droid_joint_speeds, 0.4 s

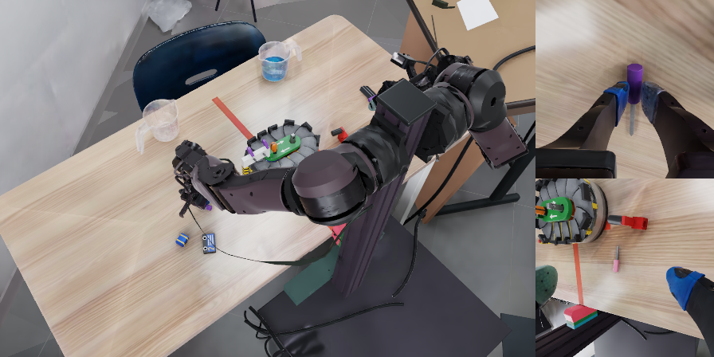R joints -22 29 35 103 75 10 -71, 222 -242 156, 45 49 -74, -4 -82 -57, 92. L joints -58 -21 78 24 85 -26 -56, 327 231 13, -5 -3 -100, -49 87 0, 11. Camera -261 462 1105, 43 -31 -85, -59 -81 0

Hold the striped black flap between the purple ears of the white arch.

[0.09, 0.03, -0.07, -0.10, -0.12, 0.02, 0.05, 0.43, -0.02, -0.14, 0.00, 0.29, 0.00, -0.17, -0.02, 1.00]
